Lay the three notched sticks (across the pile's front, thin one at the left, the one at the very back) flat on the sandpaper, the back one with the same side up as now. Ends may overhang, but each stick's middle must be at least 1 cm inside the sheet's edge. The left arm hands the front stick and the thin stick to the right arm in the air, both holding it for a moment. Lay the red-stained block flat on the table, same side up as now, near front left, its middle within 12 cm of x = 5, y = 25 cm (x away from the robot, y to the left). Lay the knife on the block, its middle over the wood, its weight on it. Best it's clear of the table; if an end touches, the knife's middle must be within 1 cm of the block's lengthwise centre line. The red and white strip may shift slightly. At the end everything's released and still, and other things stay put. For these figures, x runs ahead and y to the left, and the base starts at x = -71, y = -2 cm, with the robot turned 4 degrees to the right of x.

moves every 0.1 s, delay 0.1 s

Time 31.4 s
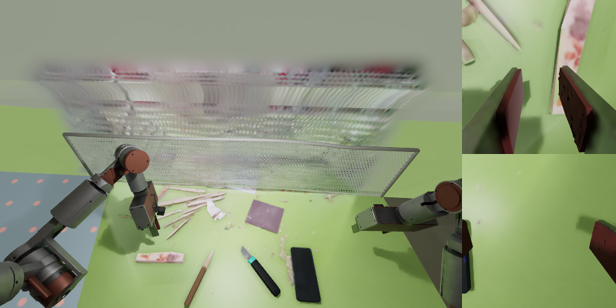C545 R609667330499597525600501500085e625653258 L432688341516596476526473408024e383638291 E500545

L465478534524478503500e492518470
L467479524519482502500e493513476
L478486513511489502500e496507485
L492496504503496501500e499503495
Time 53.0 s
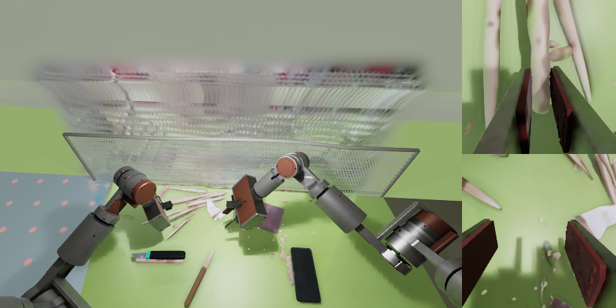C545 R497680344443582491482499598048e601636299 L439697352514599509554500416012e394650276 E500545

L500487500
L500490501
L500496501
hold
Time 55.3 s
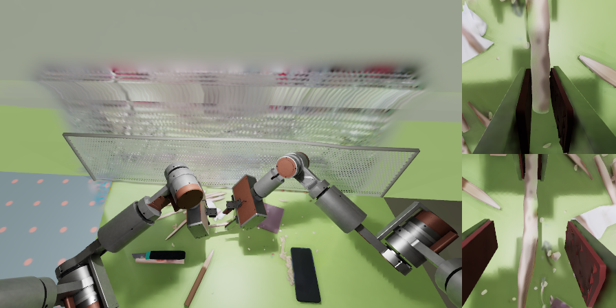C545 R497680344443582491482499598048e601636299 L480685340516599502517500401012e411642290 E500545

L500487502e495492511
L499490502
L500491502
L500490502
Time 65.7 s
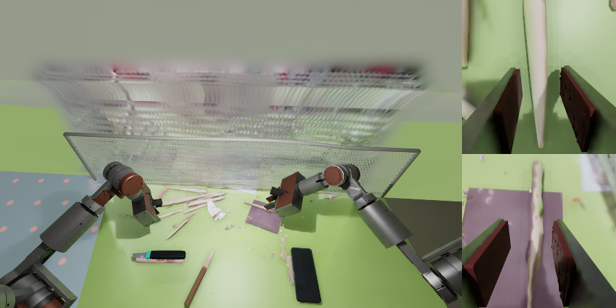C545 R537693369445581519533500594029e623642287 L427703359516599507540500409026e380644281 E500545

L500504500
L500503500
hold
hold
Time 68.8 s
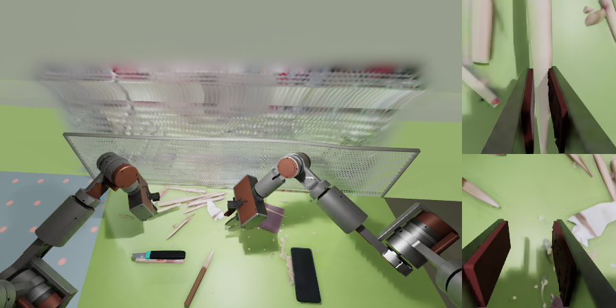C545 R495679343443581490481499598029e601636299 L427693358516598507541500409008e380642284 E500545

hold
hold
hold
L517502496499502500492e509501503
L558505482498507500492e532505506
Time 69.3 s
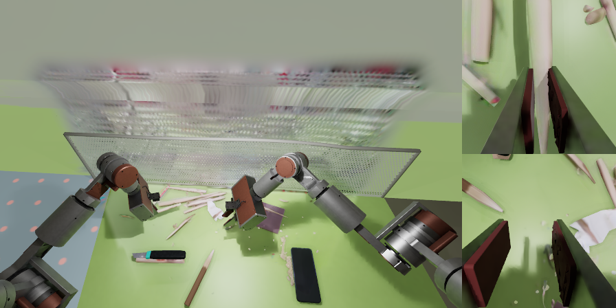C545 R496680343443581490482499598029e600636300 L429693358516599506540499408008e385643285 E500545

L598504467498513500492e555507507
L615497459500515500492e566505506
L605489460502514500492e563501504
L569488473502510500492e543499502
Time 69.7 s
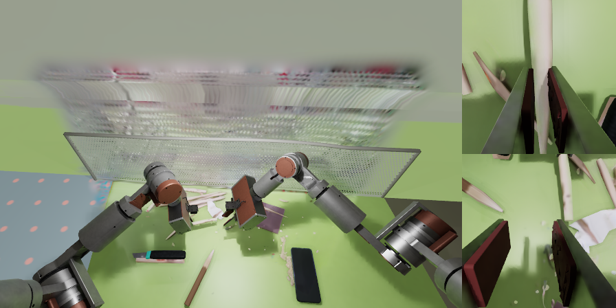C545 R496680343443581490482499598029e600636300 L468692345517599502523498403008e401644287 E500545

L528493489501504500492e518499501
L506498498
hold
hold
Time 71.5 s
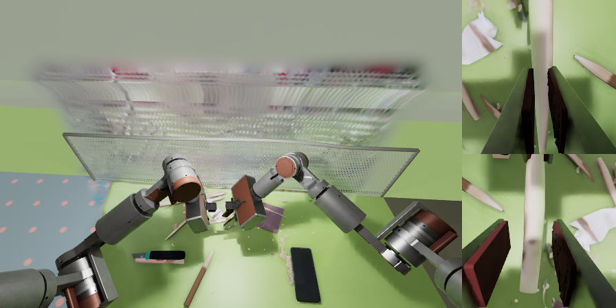C545 R496680343443581490482499598029e600636300 L480679341516599503518500402008e411640293 E500545

hold
R500500500500500500471
R500500500500500500471
R500500500500500500488
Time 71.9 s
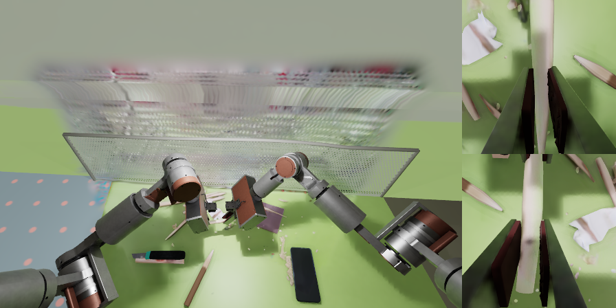C545 R496680343443581490482499598012e600636300 L480679341516599503518500402008e411640293 E500545

R500500500500500500489
R500500500500500500489
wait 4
L500499500500500499518
L500500500500500499518
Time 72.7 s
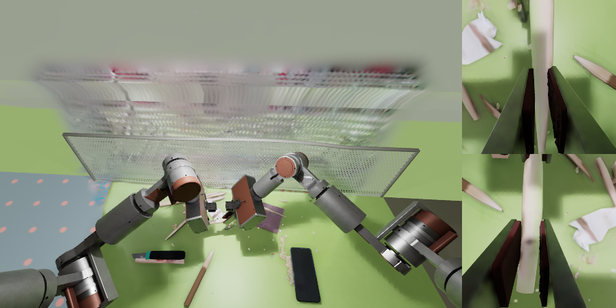C545 R496680343443581490482499598011e600636300 L480679341517599502518499402017e411640293 E500545

L500501500500500500508
hold
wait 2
L499495500
L498491499
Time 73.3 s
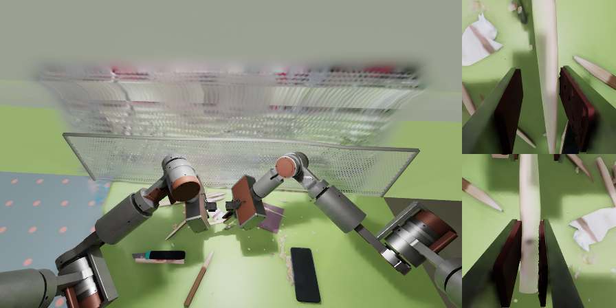C545 R496680343443581490482499598011e600636300 L480678341517599503518500402025e411639294 E500545

L498489500
L498487500
L498489500
L498489500500500500474e495494508
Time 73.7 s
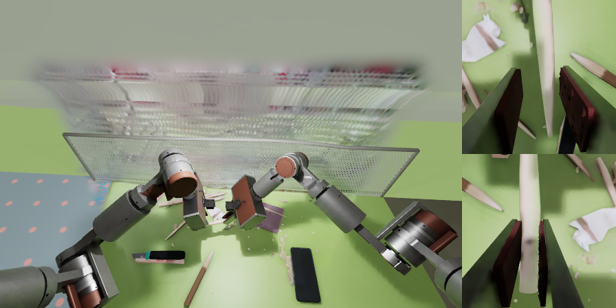C545 R496680343443581490482499598011e600636300 L479674341517599503518500402025e411638295 E500545

L497487499500500500474e494492510
L497489500500500500493
L499495500
hold
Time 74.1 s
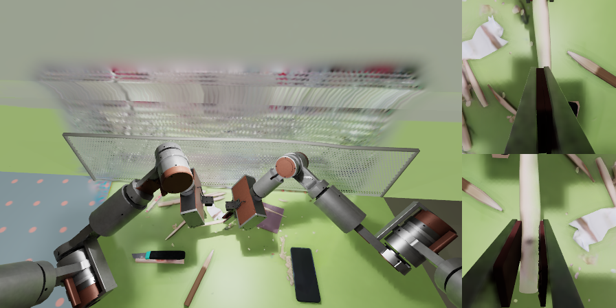C545 R496680343443581490482499598011e600636299 L478669341517599503518499402000e409636297 E500545

hold
hold
R511504505500505500490e509505494
R542513519499516502490e531516479
R581523530498527502490e554524460
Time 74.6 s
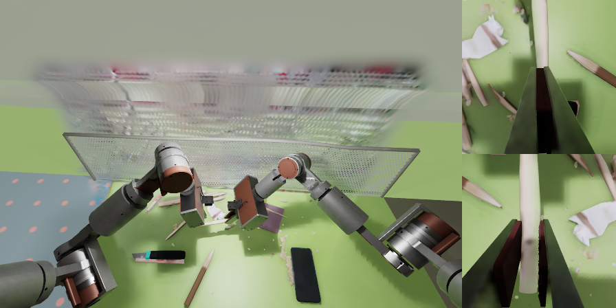C545 R503681347441581495491500600011e608639294 L478669341517599503518499402000e409636297 E500545

R608528531499532500490e565523449
R611526524500529497490e561516449
R579517513501519497490e541507464
R533506505501508499490e517502485
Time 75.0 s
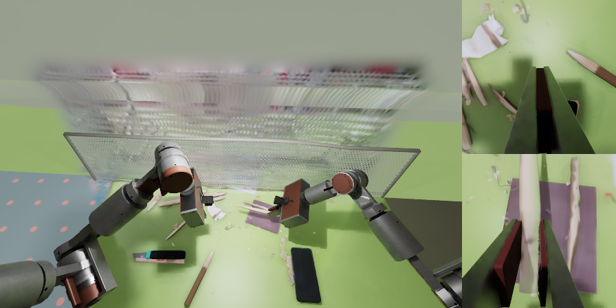C545 R541691358445581517530500596011e627646279 L478669341517599502518499402000e409636298 E500545

R507502500
hold
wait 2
R500505501
R500512501
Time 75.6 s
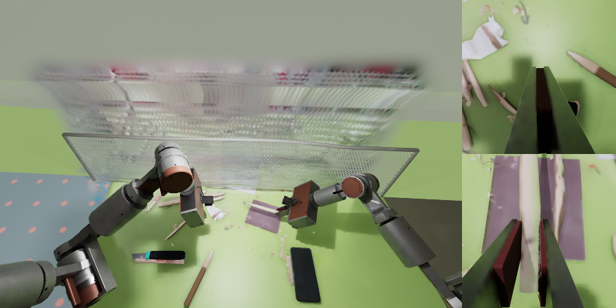C545 R546692359446581520534499594011e631646276 L478669341517599502518499402000e409636298 E500545

R500508500
R500507500
R500511500
R500513500
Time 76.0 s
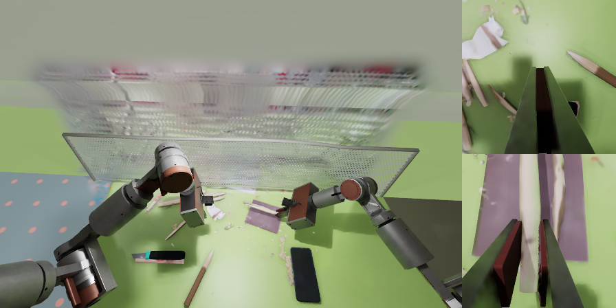C545 R546696359446581520534499594011e630647275 L478669341517599502518499402000e409636298 E500545

R500512500
R499509499
R499508499
R500506500
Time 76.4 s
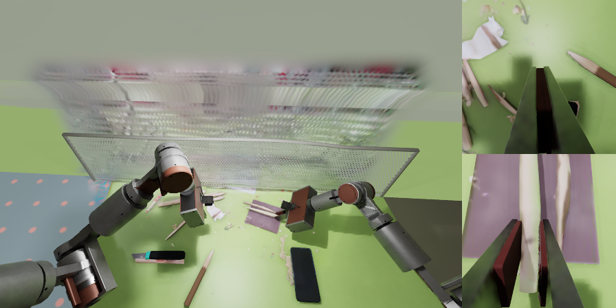C545 R546700359446581520534499594011e629648274 L478669341517599502518499402000e409636298 E500545

R500504500
R500503500
R500502500
hold
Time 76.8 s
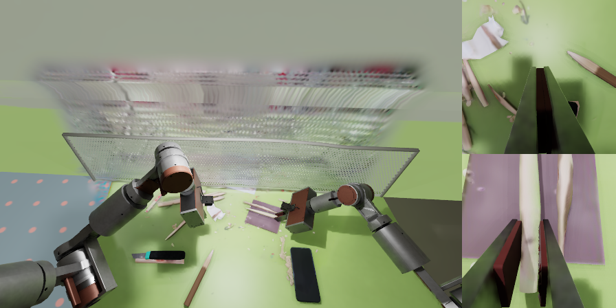C545 R546702359446581520534499594011e629648274 L478669341517599502518499402000e409636298 E500545

hold
R499500500499499499514
R499500500499499499508
hold
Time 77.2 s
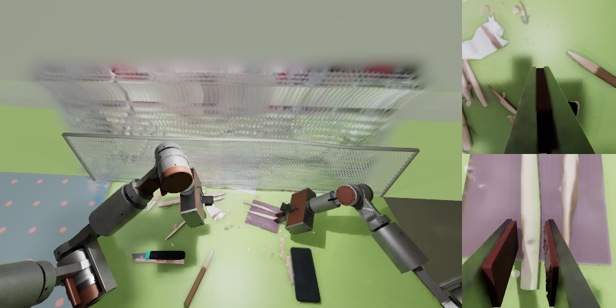C545 R546703358446582519533500594020e629648274 L478669341517599502518499402000e409636298 E500545

hold
hold
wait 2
R502498499
R504495498
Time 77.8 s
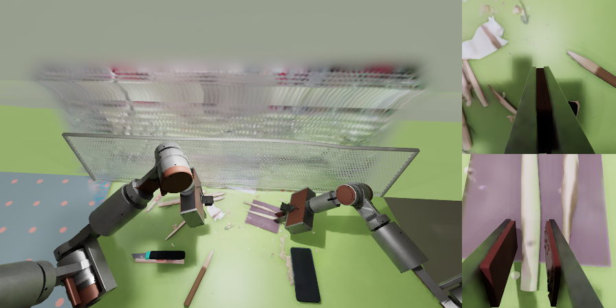C545 R546703358446582519533500594019e629648274 L478669341517599502518499402000e409636298 E500545

R505491498
R506489498
R504493499
R502492500
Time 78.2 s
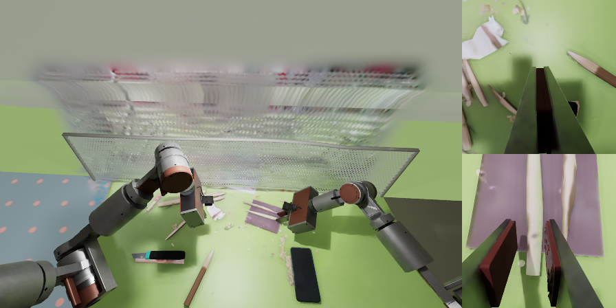C545 R548699357446582519532500595019e631647274 L478669341517599502518499402000e409636298 E500545

R501488500
R501492500
R501492500501500500511
R500488500500500500511
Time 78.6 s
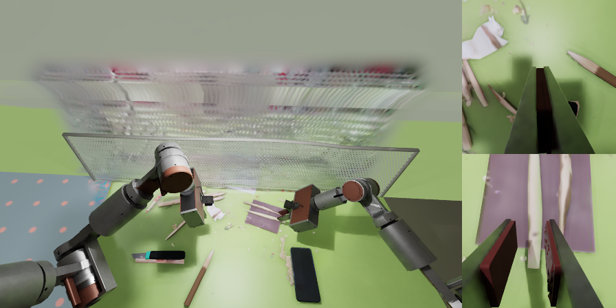C545 R548695357446582519533499595026e632647274 L478669341517599502518499402000e409636298 E500545

R500492500
R500497501
hold
hold
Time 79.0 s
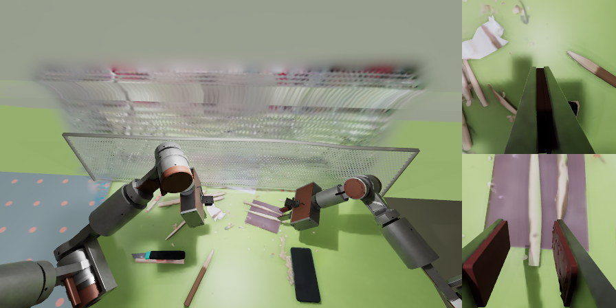C545 R548693357446582519532500595030e633646275 L478669341517599502518499402000e409636297 E500545

hold
R515490497500501501500e510499494
R549466489e532494484
R573449481e546488477
R562458482e539488480
R528483491e517494490
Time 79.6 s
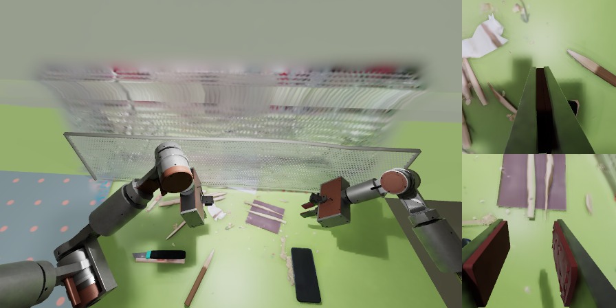C545 R569678352445581520534500594030e644643270 L478669341517599502518499402000e409636298 E500545

R505498498
hold
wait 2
L499503504501500500500e498501499
L496510515504499499500e493504496
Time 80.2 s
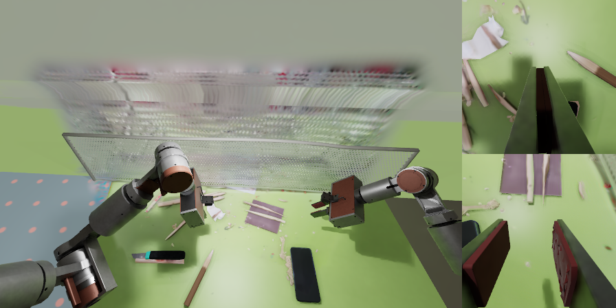C545 R574675351446582520534500594030e648642267 L478669341517598503518500402000e408637297 E500545

L490519530508498497500e487508491
L483526542512498497500e481511487
L474531551515499499500e477512484
L463533556518500502500e474513482
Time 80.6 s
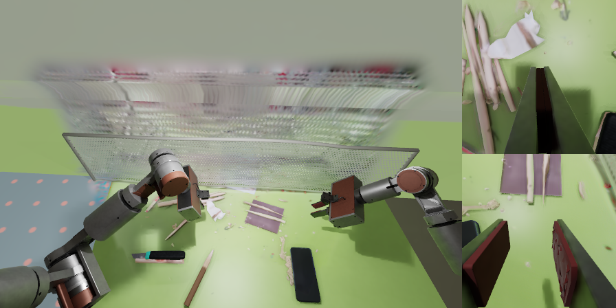C545 R573675351446582520534500594030e648642267 L471679359520596521519517403000e401640292 E500545

L455531557520501504500e472513479
L449527554521504506500e472512478
L446523548521506509500e473510478
L448519539518506510500e476508480
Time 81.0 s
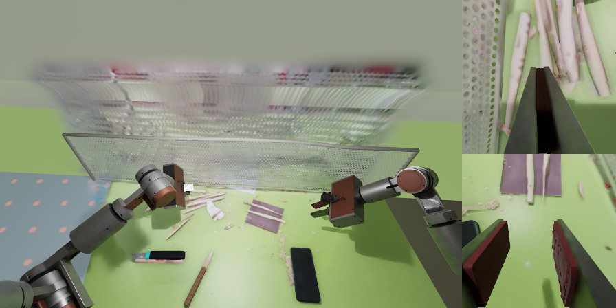C545 R573675351446582520534500594030e648642267 L450691383514586549510548413000e391645284 E500545

L456513530515506510500e480505483
L467508520511505509500e485504488
L481505510506503505500e491502492
L492502503502501502500e497501497
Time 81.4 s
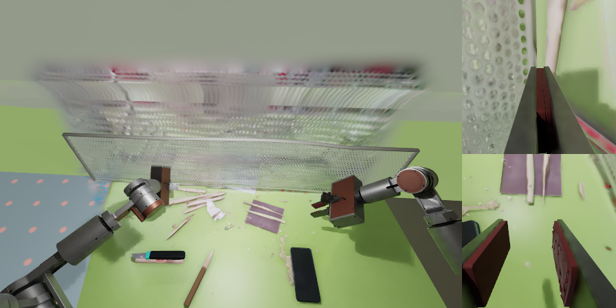C545 R573675351446582520534500594030e648642267 L435695392508578562498562422000e384647279 E500545

hold
hold
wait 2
L501504501
L501509502
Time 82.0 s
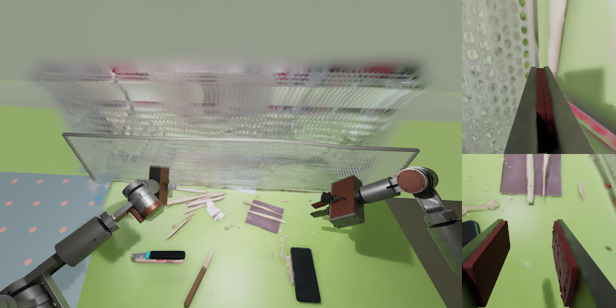C545 R573675351446582520534500594030e648642267 L435696393507578562497563422000e384647278 E500545

L501512502
L501513502
L501512502
L500511502
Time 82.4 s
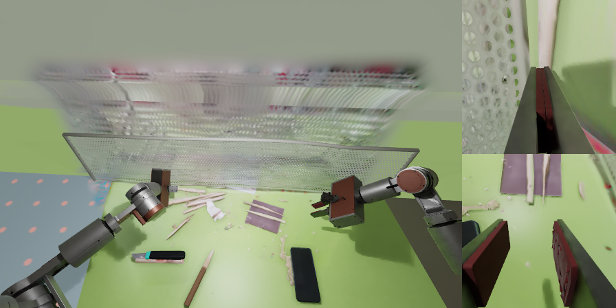C545 R573675351446582520534500594030e648642267 L435700394507578562497563422000e384647278 E500545

L496508502
L492505501
L490503501
L488501501
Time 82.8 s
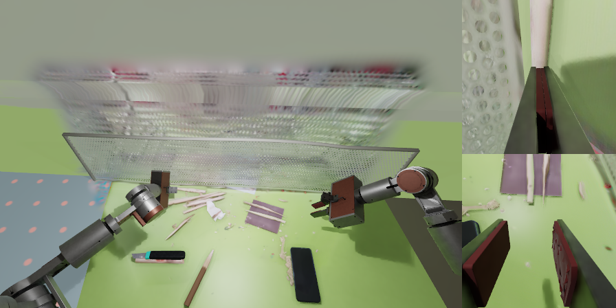C545 R573675351446582520534500594030e648642267 L432703394507578563497563422000e383647277 E500545

L488500502
L489500502
L496494500
L503489499
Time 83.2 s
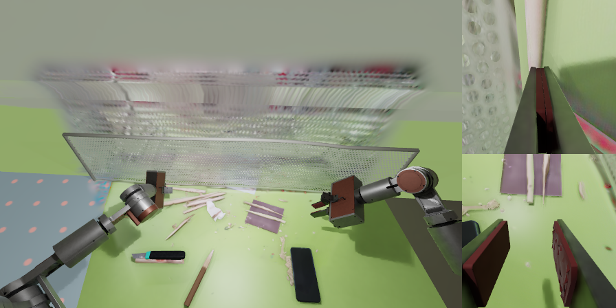C545 R573675351446582520534500594030e648642267 L428703395507578562497563422000e381647277 E500545

L504493500
L507496501
L511494502
L510495502
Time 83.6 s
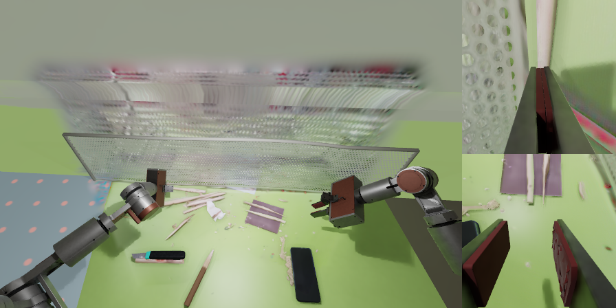C545 R573675351446582520534500594030e648642267 L431700395507578562497562422000e382647278 E500545

L511497503
L512499503
L512500503
L507500502
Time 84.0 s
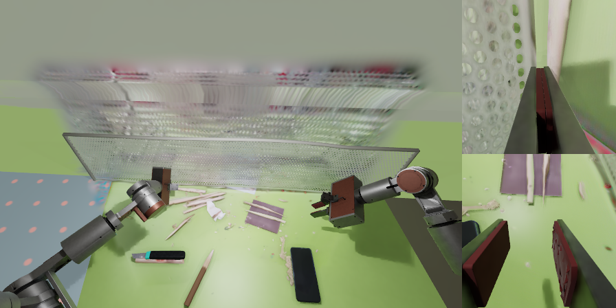C545 R573675351446582520534500594030e648642267 L436700396507578562497562422000e385647280 E500545

L506499502
L508499502
L508499502
L508500502
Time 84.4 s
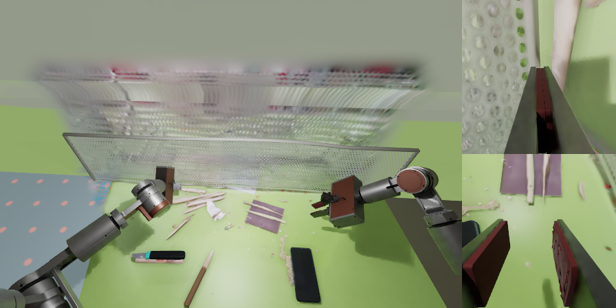C545 R573675351446582520534500594030e648642267 L439700397507578562497562422000e388646281 E500545

L506500502
L505500502
L506500502
L506500502
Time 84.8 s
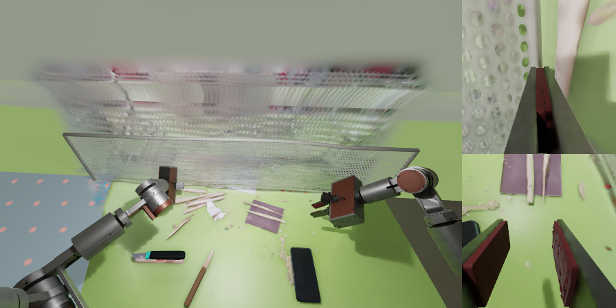C545 R573675351446582520534500594030e648642267 L442700397507578562497562422000e391646282 E500545

L505500501
L504499501
L504499501
L503500501
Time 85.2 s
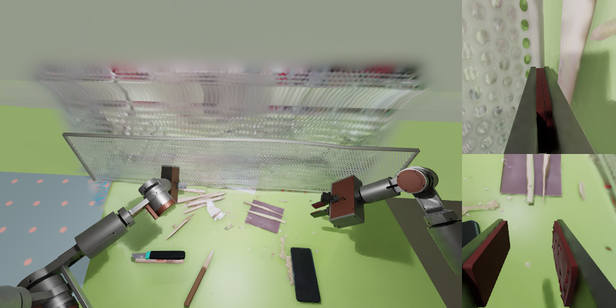C545 R573675351446582520534500594030e648642267 L443700398507578562497562422000e392646283 E500545

L503500501
L503500501
L502500501
L501501500
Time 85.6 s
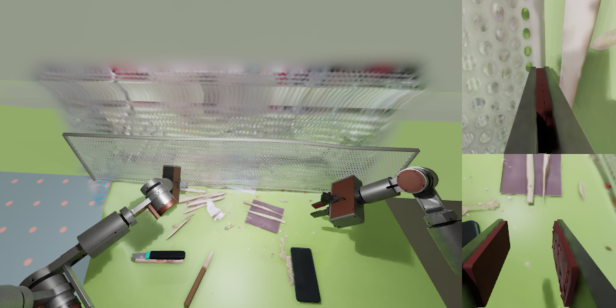C545 R573675351446582520534500594030e648642267 L444700398507578562497562422000e393646283 E500545

L500501500
L500502500
L501502500
L501502500
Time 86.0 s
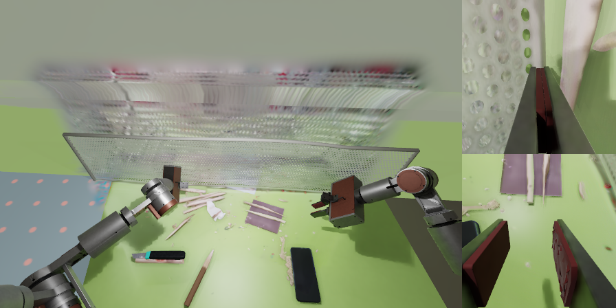C545 R573675351446582520534500594030e648642267 L445701399507578562497562422000e393646283 E500545

L500502500
L500502501
L501502500
L501502500
